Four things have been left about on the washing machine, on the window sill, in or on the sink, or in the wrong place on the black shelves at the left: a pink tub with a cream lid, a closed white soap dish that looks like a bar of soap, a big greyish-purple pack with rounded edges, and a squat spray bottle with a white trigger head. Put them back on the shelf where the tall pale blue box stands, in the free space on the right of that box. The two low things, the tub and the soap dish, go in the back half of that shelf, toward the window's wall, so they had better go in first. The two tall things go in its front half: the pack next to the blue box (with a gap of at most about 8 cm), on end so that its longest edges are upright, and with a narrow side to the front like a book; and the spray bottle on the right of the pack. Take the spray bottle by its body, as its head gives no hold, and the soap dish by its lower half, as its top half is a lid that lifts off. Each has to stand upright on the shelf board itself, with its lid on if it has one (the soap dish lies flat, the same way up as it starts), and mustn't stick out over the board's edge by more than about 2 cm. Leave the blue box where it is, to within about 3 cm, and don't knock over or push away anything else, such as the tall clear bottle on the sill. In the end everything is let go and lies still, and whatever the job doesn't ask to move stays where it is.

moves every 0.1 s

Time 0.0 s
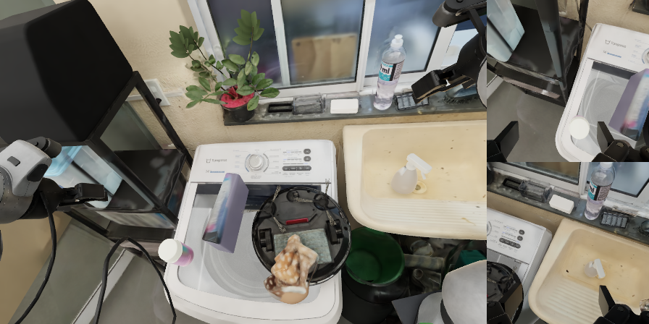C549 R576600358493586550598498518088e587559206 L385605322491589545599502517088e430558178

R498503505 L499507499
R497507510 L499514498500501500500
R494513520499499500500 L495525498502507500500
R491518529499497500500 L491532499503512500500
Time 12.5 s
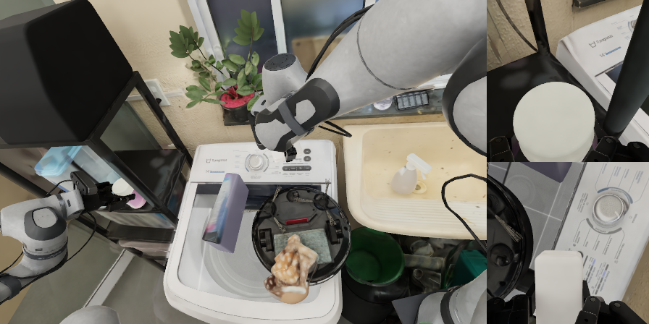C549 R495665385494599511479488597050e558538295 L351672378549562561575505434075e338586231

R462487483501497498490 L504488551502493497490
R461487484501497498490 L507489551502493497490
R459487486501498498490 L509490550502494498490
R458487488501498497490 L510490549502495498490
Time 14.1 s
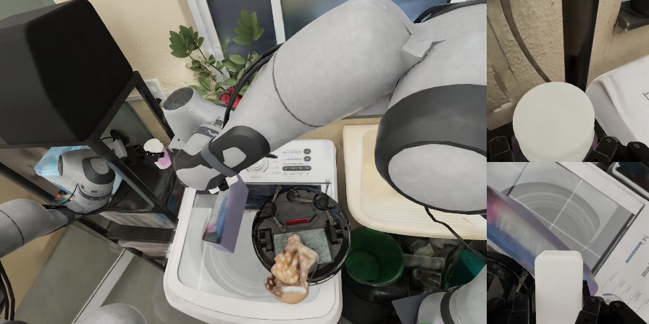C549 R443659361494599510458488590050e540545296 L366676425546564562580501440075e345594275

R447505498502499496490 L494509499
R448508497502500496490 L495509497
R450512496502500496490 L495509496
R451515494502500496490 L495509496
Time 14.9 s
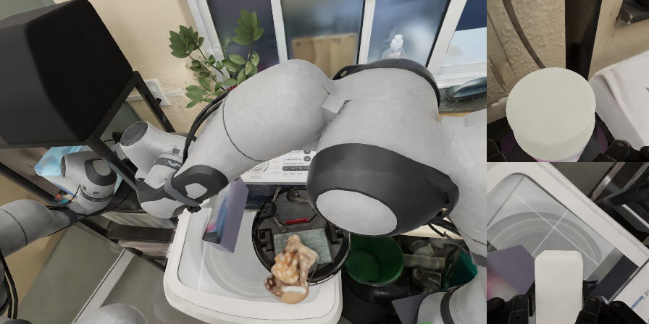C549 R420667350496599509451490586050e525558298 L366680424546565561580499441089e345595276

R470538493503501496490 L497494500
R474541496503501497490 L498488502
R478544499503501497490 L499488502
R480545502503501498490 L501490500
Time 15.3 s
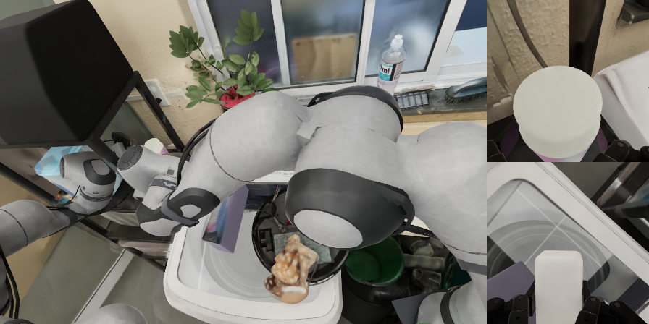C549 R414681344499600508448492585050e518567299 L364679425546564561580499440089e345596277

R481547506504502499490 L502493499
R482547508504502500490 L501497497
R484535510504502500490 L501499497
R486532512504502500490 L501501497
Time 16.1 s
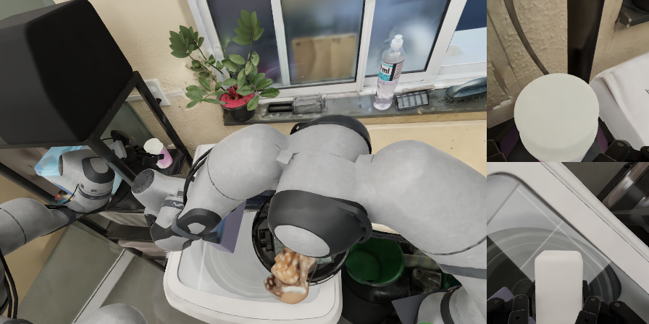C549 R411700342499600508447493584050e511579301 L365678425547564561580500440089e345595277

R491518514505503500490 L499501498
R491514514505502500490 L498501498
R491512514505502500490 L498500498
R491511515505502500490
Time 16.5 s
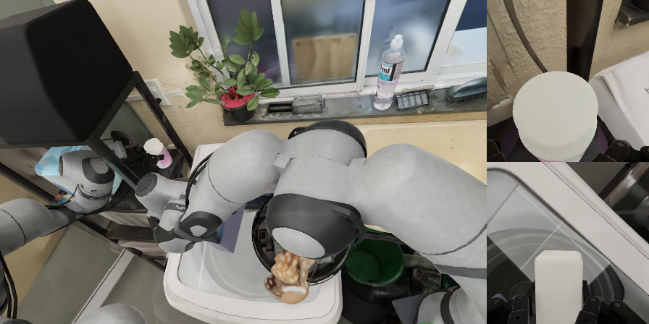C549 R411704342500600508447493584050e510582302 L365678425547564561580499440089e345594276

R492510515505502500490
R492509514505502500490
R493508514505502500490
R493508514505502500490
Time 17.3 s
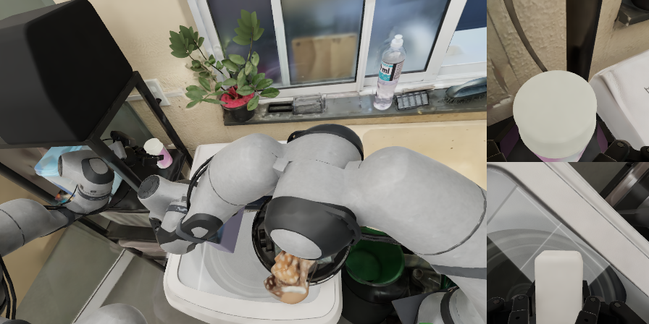C549 R410707343500600508447493584050e509585302 L365678424546565561580500440089e345594276

R493503514505502500490
R493503514505502500490
R494503511504502500490
R495502507503502500517
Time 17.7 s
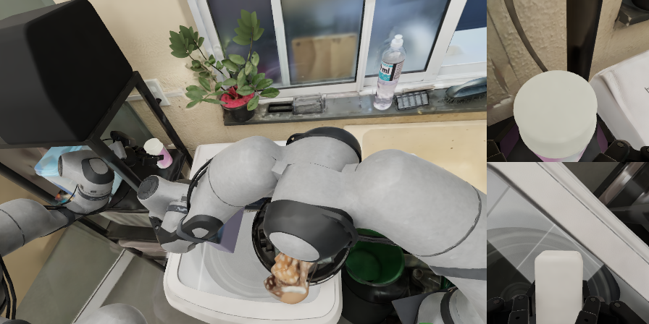C549 R409708346499599511448490585050e509586302 L365678424546565561580500440089e345594276

R497501503502501500517
R500501501501501500517
R502501500500500499510
R503501499
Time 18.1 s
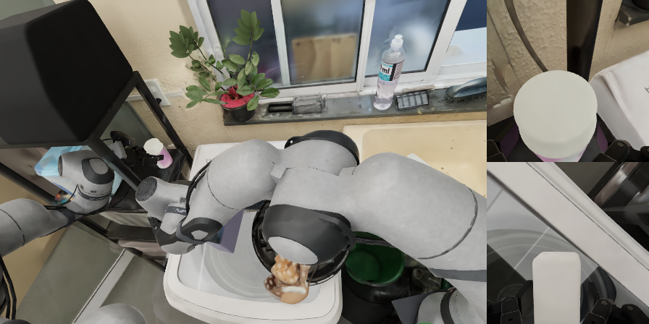C549 R408708347499599513448489585067e508587302 L365678424546565561580500440089e345594276

R503501499
R503500499
R503500499
R502499499
R502499499
R502499499
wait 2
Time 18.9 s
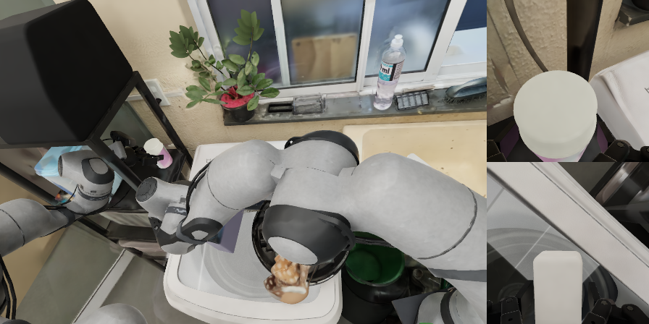C549 R409708346500599512448489585067e508587302 L365678424546565561580499440089e345594276

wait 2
R500494499 L497496496
R500489499 L494492491
R501477498500501500500 L490486480500499501500
R503466497499502500500 L487481469501498502500
R505456498499505501500 L487480458501497502500
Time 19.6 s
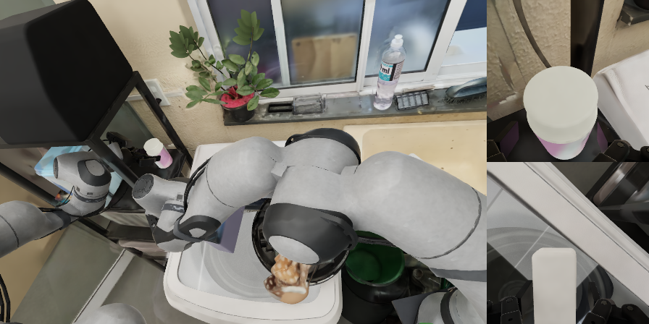C549 R408705347500599513449489585067e509586301 L362677422545565562581501441089e344592274

R508450498498508501500 L488482451501497502500
R514449499497512502500 L489488447501499502500
R519450501495515502500 L490493446502502501500
R524454504494519503500 L491497447503505501500
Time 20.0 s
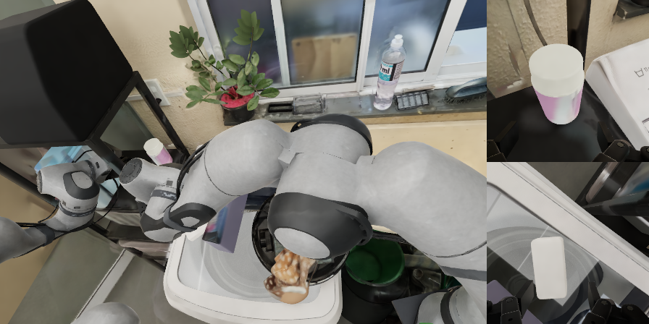C549 R408688350500599513457488590067e512577301 L355674408541565564583502444089e341586260

R528456506494521503500 L491499450504508501500
R531459508494524504500 L492502451505510500500
R534461508495526504500 L494502453505512499500
R538465509495528505500 L497502455506512498500
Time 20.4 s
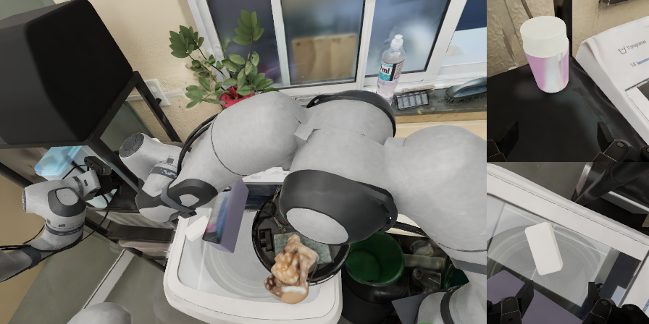C549 R414676355498599511478489597067e518568301 L350677393545565561580502440089e338586248

R541467510496529505500 L500502456507512498500
R545470510496529505500 L506502457508512498481e492532448
R546473510497529505500 L510502458509512498481e494532448
R548477509497529506500 L514501459510511497484
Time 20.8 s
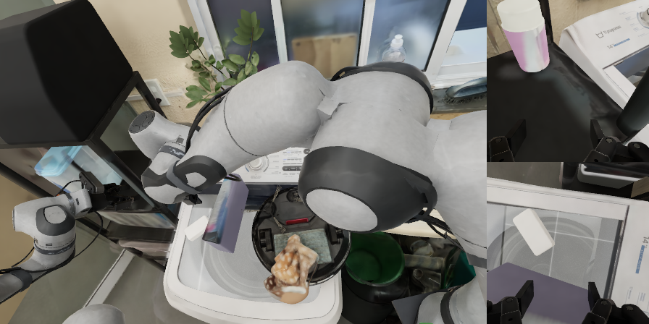C549 R425667360498600509506491599067e525559300 L349682379551563558574502433072e336591236

R549480508498529507500 L517500460510510497494
R551483507499529507500 L521499460510510498500
R552486506500528507500 L524498461509510499500
R553488504500527507500 L528498463509510499500
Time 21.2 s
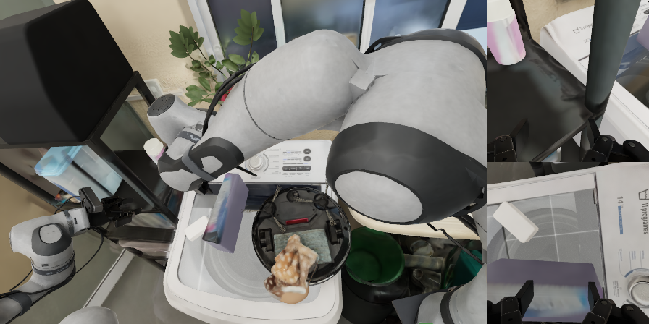C549 R437662365498599511532491594067e532551298 L354685366557559557570503428069e336595224

R554491503500527507500 L531499464509509499500
R554493502500526506500 L534500467509509499500
R555495502500526506500 L536502468508509499500
R554497501501525507500 L539502472508509499500
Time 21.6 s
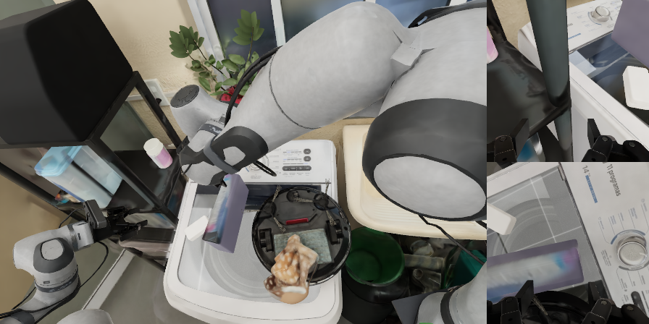C549 R452661368498599512554491584067e540545295 L362688355561556555565504424069e338597215

R554499502501525507500 L541502475508509500500
R554500502502524507500 L544501479509509500500
R554501502502524506500 L545501483509509500500
R553502503503524506522 L545500485509508500500
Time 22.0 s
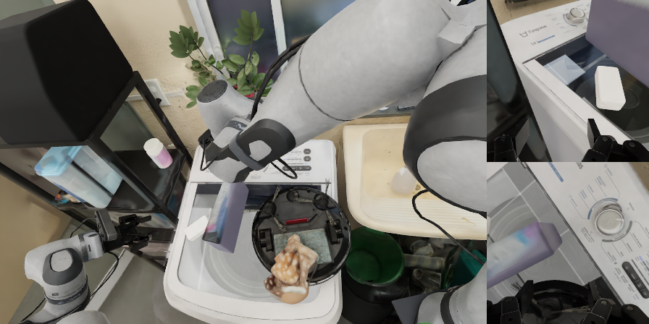C549 R466661370498599514572492569068e547540292 L375691347567554552559504419069e339599210

R553503503503523505522 L544500487509507500500
R553504504504523505519 L540499486509506500500
R553505504504523505509 L537499485509505500500e507519478
R553506504504522505500 L530498484508504501500
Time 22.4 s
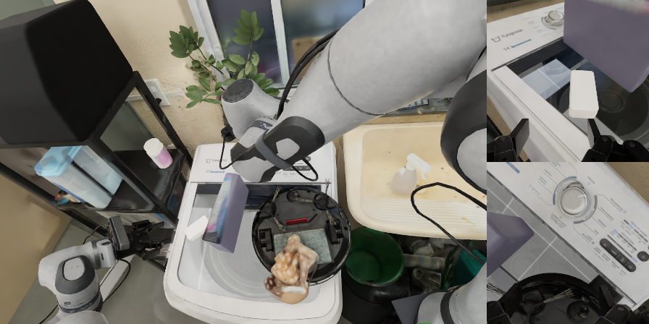C549 R481664372500599517586491551089e553537290 L387694341570552549554505416069e340600207

R552506504504522505500 L524496484508503501500
R551506504505522505500 L517494486508502501500
R551506504505522505500 L511493488507502501500
R550506503505521505500 L507493493507501502500
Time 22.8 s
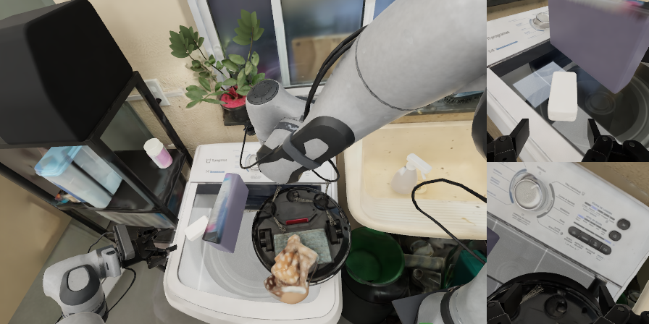C549 R495666375503598521594490531089e558535289 L392695335572550549554505416069e342601203

R550507502504521505500 L504493496506501502500
R550507502504520505500 L503493500506502503500
R549506502504520505500 L502492502506502503500
R549506502504520504500 L501493503506502503500
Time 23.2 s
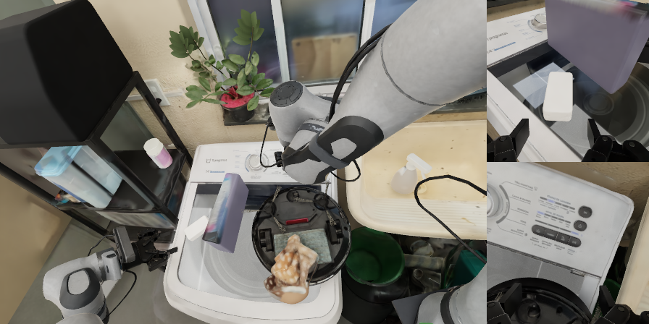C549 R508669377507597523598490514089e562534288 L393695334572550549554506416069e343601201

R548506502504520504500 L500493503506502503500
R547506502504519504500 L500493503505501503500
R547506502504519504500 L500493503505501503500
R547506502504519504500 L500493503505501502500
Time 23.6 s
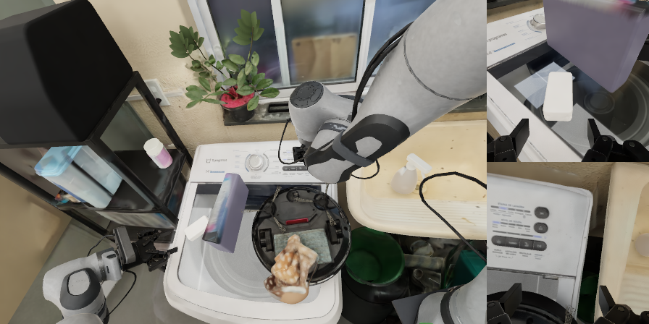C549 R525672379512596524599489493089e566534288 L393695334571550550553509416069e343601201

R547506502504519504500 L500493503504501501500
R546506501504519504500 L500494504
R546506501504518504500 L500495504
R545507501504518504500 L500497503
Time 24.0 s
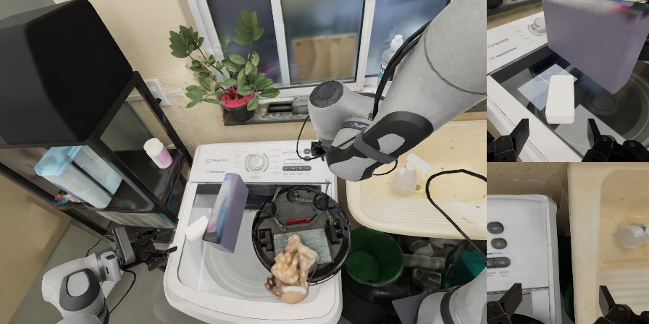C549 R539674381518595524596489474089e569533289 L393693334571549551552512416069e343602199

R545507501504518504500
R544508501504518504500
R544508501504518504500
R543510502504518504500 L499502499
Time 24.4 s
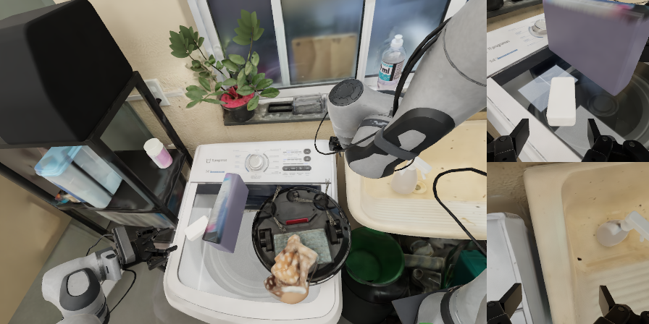C549 R554676382522595524590489458089e571533290 L393693335571548551552512416069e343603199

R543512502505518503500 L499502499
R542516503505519502500 L499502499
R542519504505519502500 L499502499
R540523504506520502500
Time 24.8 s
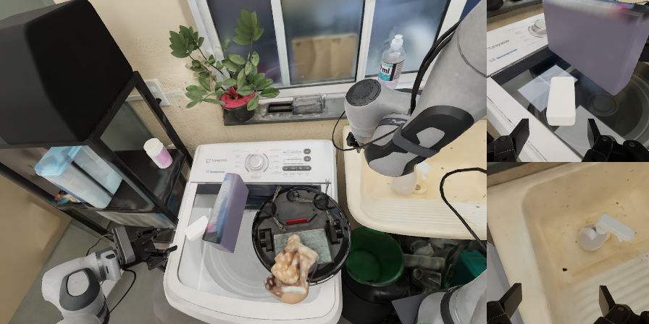C549 R568679383528593523580490441089e572534292 L393693335571549551552512416069e343603199

R539526506506520501500
R537530507508521499500
R535533510509522498500
R529539512510522497500
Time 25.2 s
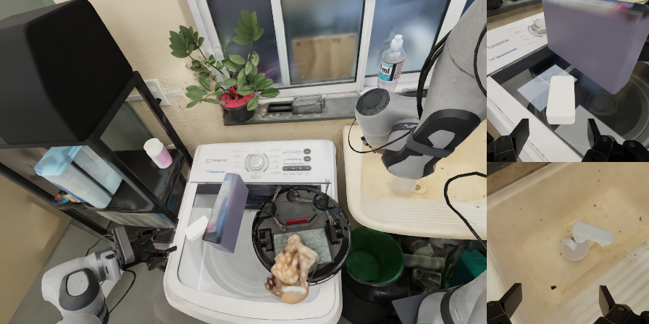C549 R581686384536590523566493425089e569537299 L393693334571549551552512415069e343603199

R525544512511522495500
R517547513511521494500
R511547512510519493500
R505540511508514494500
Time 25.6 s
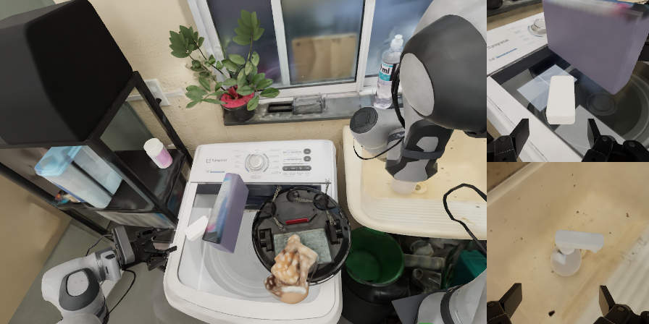C549 R587695385546586522550495413089e560543309 L393693334571549551552512415069e343603199

R504535511507511495500
R505529509507509495500
R505524508506508496500
R504519506505506497500
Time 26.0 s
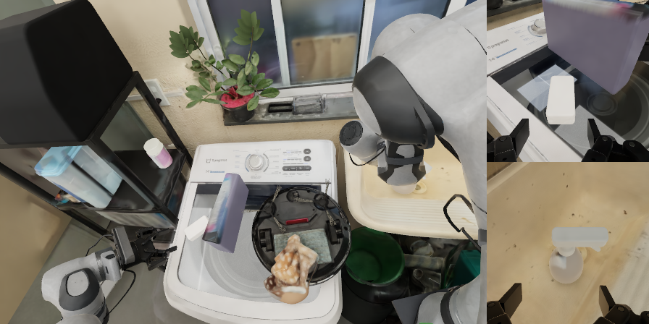C549 R588704388554581522540498408089e550552316 L393693334571549551552512415069e343603199

R505515505504505498500
R505512504503504498500
R506511503503504498500
R506511502503504498500
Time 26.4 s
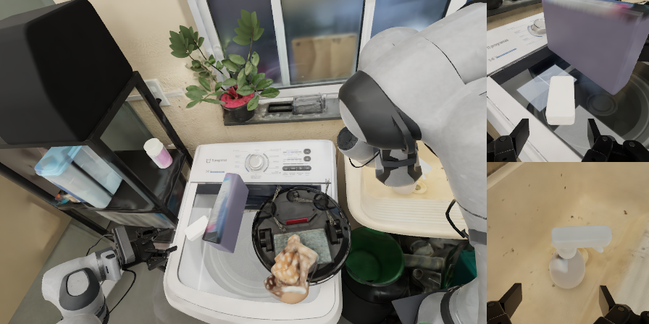C549 R590708389557579522537499407089e546557319 L393693335571549551552512415069e343603199

R506509501502503499500
R507507501502503499500
R505505501e489509501
R503503500e491506500
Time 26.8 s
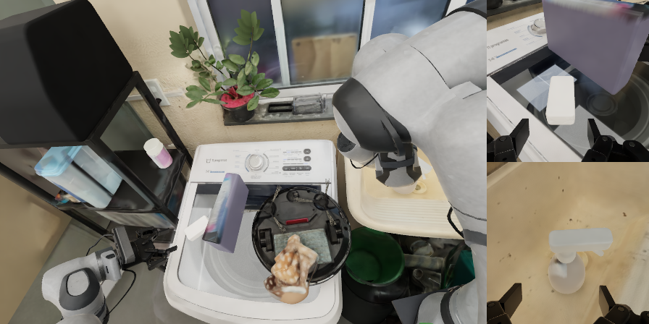C549 R592709390560577522535499406089e544559320 L393693335571549551552512415069e343603200

R500503499
R498504498
R498504497
R498504497501502503500
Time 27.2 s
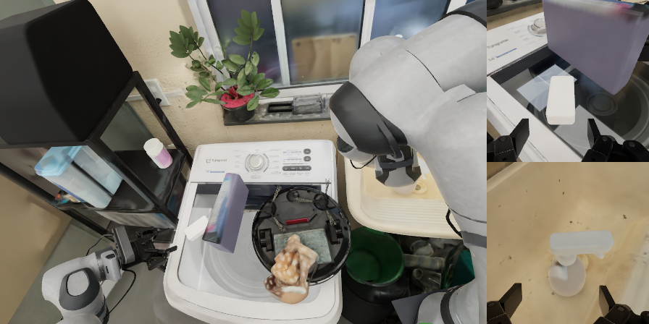C549 R592709390560577522535500406089e543560320 L393693335571549551552512415069e343603200

R498504497
R498504497
R499503496
R499501496
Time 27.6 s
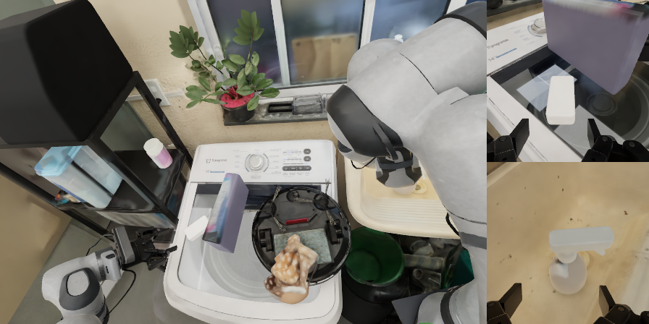C549 R592710390559578522534501406089e542560320 L393693335571549551552512415069e343603200

R500500497
R500499497
R500499498
hold
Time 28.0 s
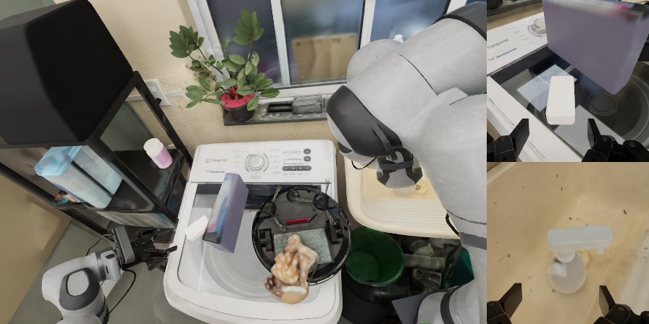C549 R592710390559578522534501406089e542561320 L393693335571549550552511415069e343603200

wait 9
R503504501 L504502503
R507511502 L508505507
R513519505499501500500 L515510512
R519528507 L520513517
R523534510e487539524 L523515520
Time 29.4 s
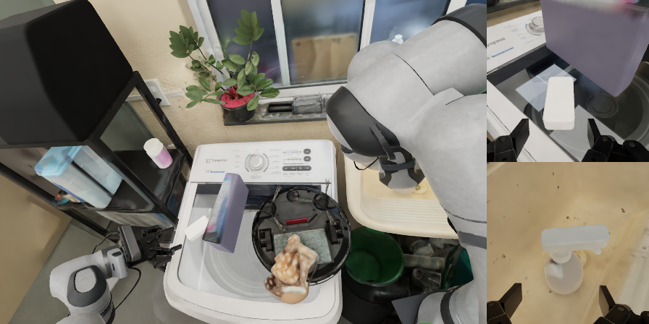C549 R594712389558579521533501405089e542562322 L397696337571549550552511415069e341604205

R524537514e485546526 L524516521
R523538516 L522516521
R522537517 L521516520
R520536517 L518515518
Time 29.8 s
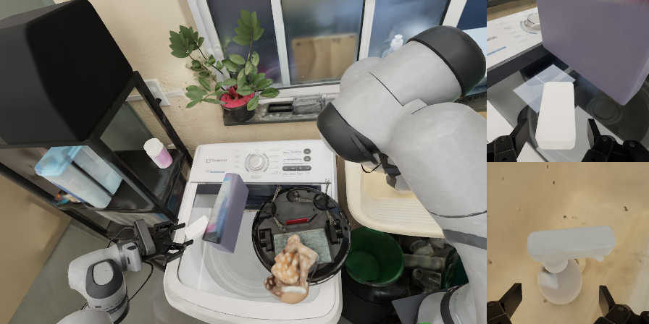C549 R600719390558579520532500405089e539571327 L404701342572549549552510415069e337607214

R520534516 L516514517
R519532515e490544518 L513511514
R518530514e490543515 L510509512
R514525512 L505505508
